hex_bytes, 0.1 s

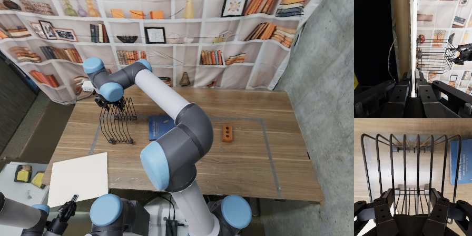R -331 783 581, 0 100 0, 100 0 -2, 57. L -523 1017 195, 33 0 94, 0 -100 0, 4. Camera 1023, -1 83 56, 100 1 0

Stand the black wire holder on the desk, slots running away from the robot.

7FD7FE825800800800CBE800800800800800800FFF
